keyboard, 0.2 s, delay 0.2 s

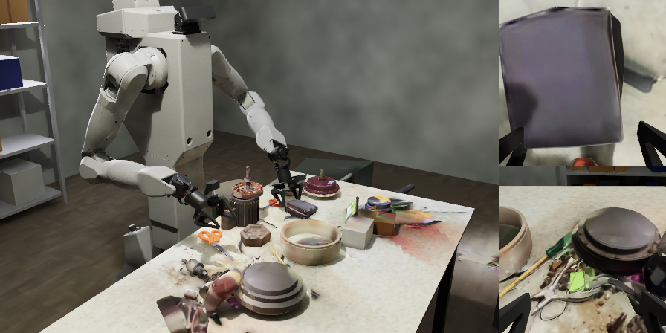R -81 742 1511, 77 37 -52, -55 -2 -84, 89. L 172 872 1956, 25 91 -32, -75 -3 -66, 89. Camera 908, 0 34 94, 100 0 0

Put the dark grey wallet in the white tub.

R> x1 L> d1 f6 s1
